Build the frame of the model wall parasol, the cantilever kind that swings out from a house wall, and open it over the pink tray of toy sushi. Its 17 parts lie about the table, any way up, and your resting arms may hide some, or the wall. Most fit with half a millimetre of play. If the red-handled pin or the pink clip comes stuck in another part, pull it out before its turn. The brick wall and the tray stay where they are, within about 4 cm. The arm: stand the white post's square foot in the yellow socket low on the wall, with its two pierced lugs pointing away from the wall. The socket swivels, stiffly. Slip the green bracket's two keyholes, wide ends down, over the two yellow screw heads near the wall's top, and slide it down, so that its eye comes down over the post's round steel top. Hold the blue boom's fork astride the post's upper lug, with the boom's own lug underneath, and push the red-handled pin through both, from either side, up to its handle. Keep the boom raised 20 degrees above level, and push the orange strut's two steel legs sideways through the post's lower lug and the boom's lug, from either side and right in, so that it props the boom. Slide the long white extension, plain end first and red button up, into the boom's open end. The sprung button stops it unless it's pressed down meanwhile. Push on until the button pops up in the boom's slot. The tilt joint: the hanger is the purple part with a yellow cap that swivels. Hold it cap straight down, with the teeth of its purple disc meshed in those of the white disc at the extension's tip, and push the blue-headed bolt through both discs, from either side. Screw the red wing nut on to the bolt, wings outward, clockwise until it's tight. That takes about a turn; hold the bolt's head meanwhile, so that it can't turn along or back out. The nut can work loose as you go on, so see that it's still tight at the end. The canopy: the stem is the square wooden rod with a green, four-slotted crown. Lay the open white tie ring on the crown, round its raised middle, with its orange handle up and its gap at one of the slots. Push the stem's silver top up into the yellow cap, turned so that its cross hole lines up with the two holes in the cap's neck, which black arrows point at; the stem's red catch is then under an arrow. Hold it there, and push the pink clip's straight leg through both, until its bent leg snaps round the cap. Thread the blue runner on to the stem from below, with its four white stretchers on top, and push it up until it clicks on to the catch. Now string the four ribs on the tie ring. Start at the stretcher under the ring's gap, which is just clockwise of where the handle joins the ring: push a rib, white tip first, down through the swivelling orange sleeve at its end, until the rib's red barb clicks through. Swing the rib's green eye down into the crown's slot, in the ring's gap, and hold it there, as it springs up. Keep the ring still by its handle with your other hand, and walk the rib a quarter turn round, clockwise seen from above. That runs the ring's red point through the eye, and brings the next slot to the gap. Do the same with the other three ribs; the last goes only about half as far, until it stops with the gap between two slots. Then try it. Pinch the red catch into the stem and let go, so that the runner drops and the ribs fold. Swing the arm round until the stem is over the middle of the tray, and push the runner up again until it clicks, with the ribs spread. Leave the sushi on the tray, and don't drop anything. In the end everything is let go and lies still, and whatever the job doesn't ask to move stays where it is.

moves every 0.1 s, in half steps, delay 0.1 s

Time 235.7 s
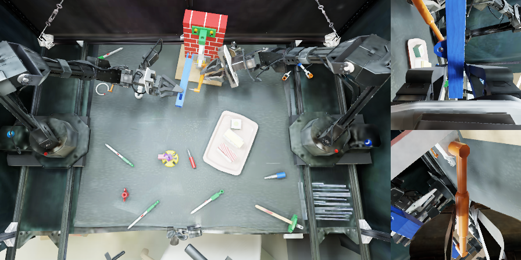C577 R509694347411544493542577452014 L494680325598507481495600508022

R496496500
R496496500
R498496502
R498496502
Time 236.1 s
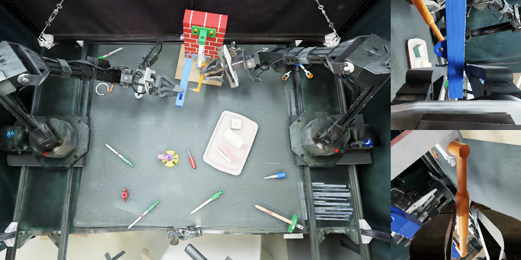C577 R509694347411544493542577452014 L494680325598507481495600508022

R498496502
R498496502
R498496500
R498496502
hold
R498496500
L481498504
R500496502 L467498507
R500494502 L459496512500500500490
L466492515
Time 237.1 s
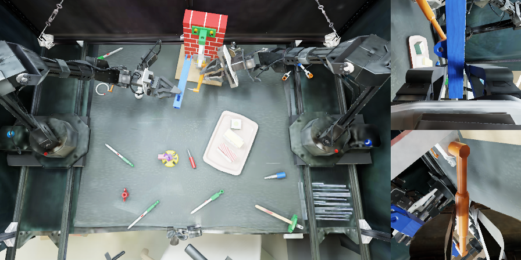C577 R508694347411544493542577451014 L491680325598507480495599508022

L487494509
L506494503
L512494499
R500494502 L516494498
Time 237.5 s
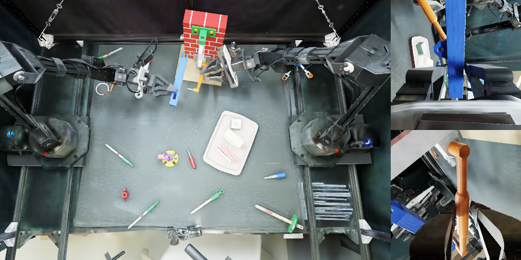C577 R508694347411544493542577451014 L490680326598507480494599508022

L520494498
R500496502 L520494500
R500496502 L518498500
L512498501
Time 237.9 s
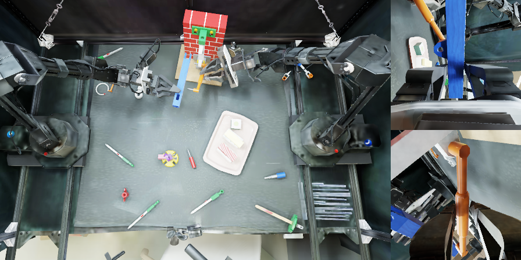C577 R508694347411544493542577451014 L493679325598507480495599509022

L508500505
L506500505
L504498504
L504498504
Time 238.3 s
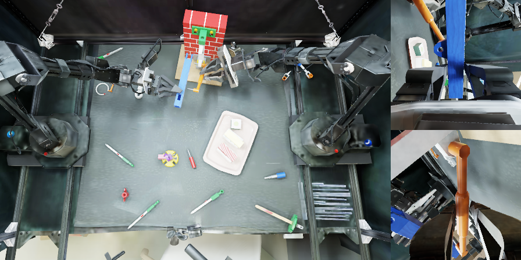C577 R508694347411544493542577451014 L493679325598507480495600508022

L504498502
L504498502
L504498502
L502498504
hold
L502498504
L502498504
L504496502
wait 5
L504504498498502496490
L508508497497502494490
L508510497497502494490
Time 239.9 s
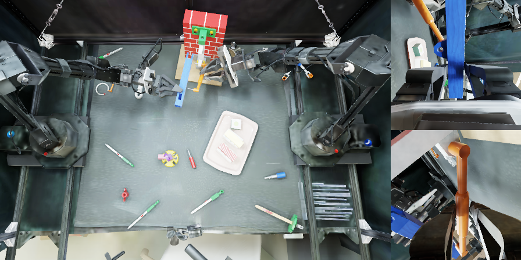C577 R508694347411544493542577451014 L494680325598505480496600507022

L504506498
hold
hold
L500500502
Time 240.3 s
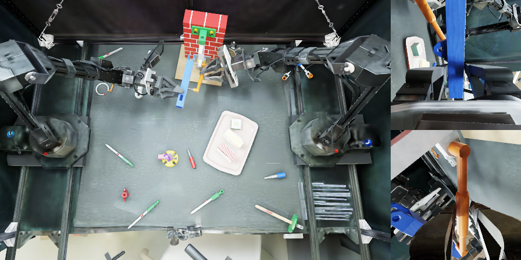C577 R508694347411544493542577451014 L495681325598504480498600505022

hold
hold
hold
hold
hold
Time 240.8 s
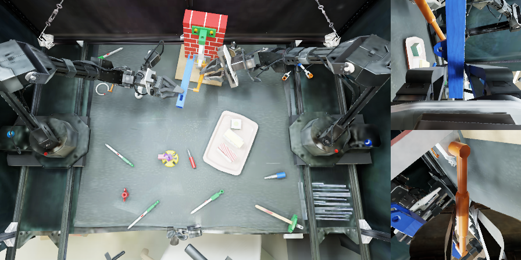C577 R508694347411544493542577451014 L495681325598503480498600506022

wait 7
L502502500
L504502498
L508500499
L510500499
L510500497
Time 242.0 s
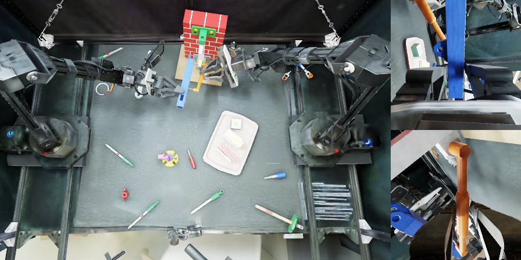C577 R508694347411544493542577451014 L496681325598503480498600506022

L510498497
L513498495
L513500493
L500500500
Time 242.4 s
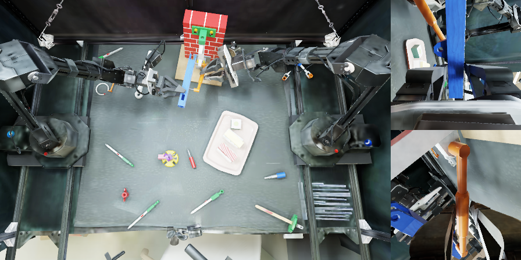C577 R509694347411544493542577452014 L497681326598503480498600506022

L500500500
hold
R498498502
hold
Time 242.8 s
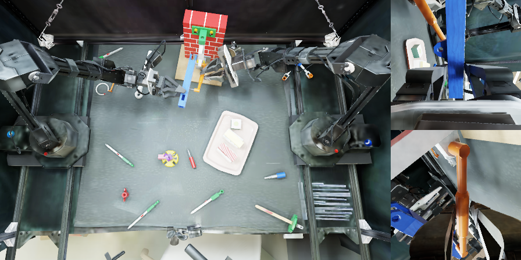C577 R509694347411544493542577452014 L497681325598503480498600506022

L498496498500498500490
L494492495
L490488495500496498490
L491490491
L493492489
L501498494
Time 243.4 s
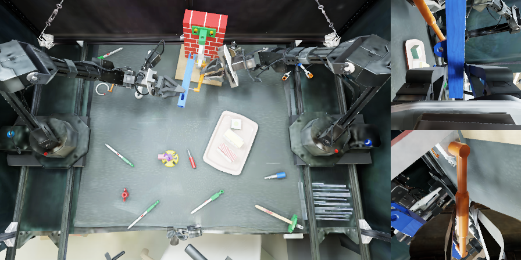C577 R509694347411544493542577452014 L496681325598503481498600506022

L504500496
L506502499
L508502499
L508502497
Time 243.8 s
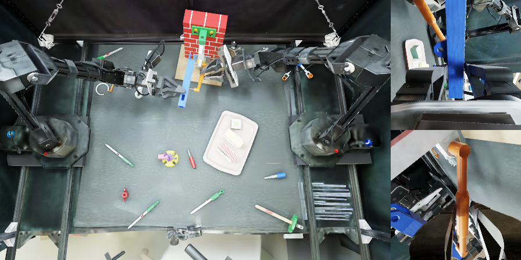C577 R509694347411544493541577451014 L496681325598503481498600506022

L511498495
L513500493
L517498492
L521496490
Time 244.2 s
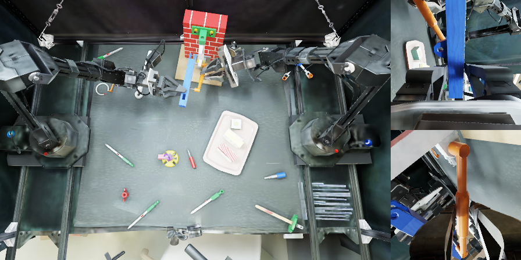C577 R509694347411544494542577452014 L497681326598503482498600506022

L500500500500500500490
R496500500 L500500500
R494500499
R496502500
R496500500 L496498500
R494498499 L490496503500498500490
R494502497 L485494506
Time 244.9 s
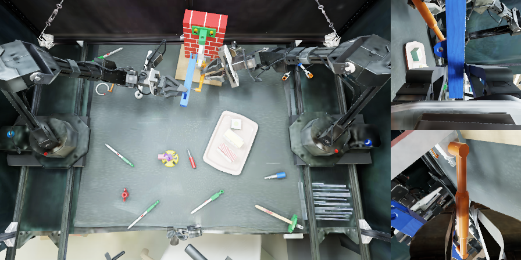C577 R509694348411544494542577452014 L498681326598503482498600506022

R496500498 L485492506
R496500500 L488492497
R496502500 L489492493500500500490
L491490487502502500490
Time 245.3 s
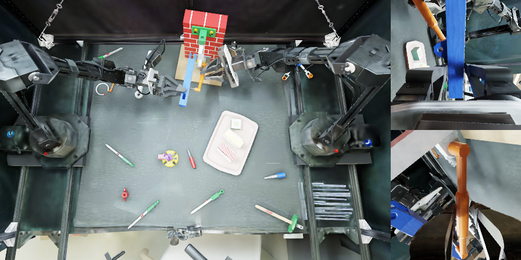C577 R509694348410544494541577451014 L497681326598503482498600507022

L492490483502504500490
L493492487
L495496487
L495498491
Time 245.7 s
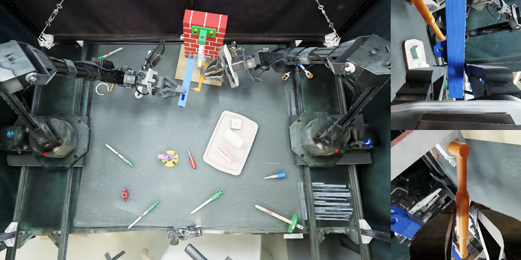C577 R509694348410544494541577451014 L496680325598503481498600508022

L499498494
L500500496
L500498496
L500500496
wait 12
L500498498500502500490
L498498496
L502498498
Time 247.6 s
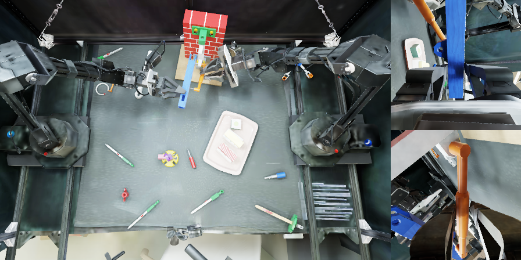C577 R509694348411544494542577451014 L496680324598504480498600507022

L504500502
L506500503
L508500501
L508504501
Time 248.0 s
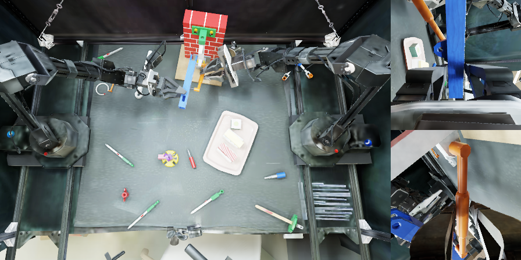C577 R509694348411544494542577451014 L497680324598503479498600507022

L510504501
L512504503
L514506501
L514502501
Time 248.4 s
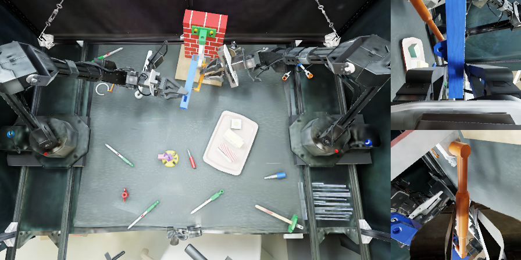C577 R509693348411544494542577451014 L499680324598503479498600507022

L516502504
L516504502
L516502502
L514504503
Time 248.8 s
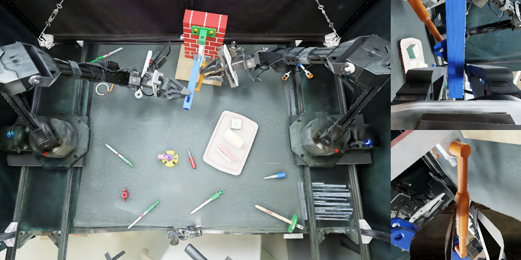C577 R509693348411544494541577451014 L501680323598504479498600507022

L516504504
L514504503
L500500500
R496500498 L500500500
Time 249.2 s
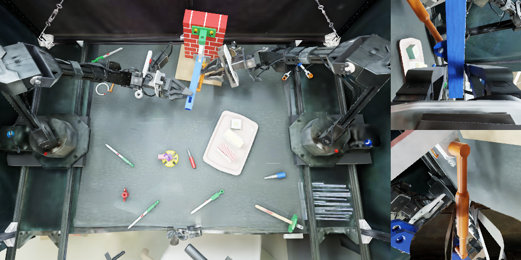C577 R509694348411545493542577452014 L502680323598504479498600507022

L498502500
L496502500
hold
R498500500498500502519 L496504498
R498500500498500502519 L496502498
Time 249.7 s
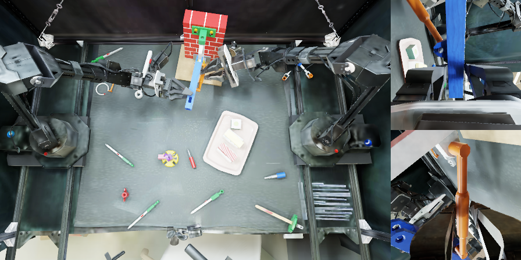C577 R509693348411544493542577452016 L502680323598503480498600507022

R498500500498500502515
R504510496 L496504500
R507514495
R504512496
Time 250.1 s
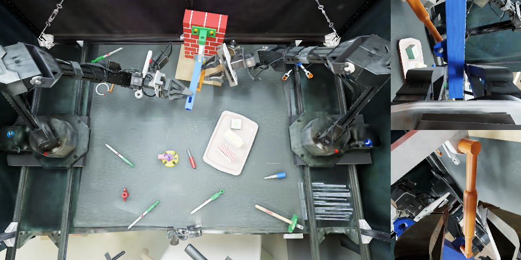C577 R508692348410543493540578452031 L502680323598503480498600507022

R506514497
R506512499
R506512497
R506514497
R506512497
R506514497
R506512497
R506512497
R506514497
R506512497
R506514497
R507512495
R506510497
R506510497
R506510499
R506510497
R506510497
R506510499
R506510499
R506510497
R506510497
R506508497
R506508499
R504508496
R506510499
R506508499
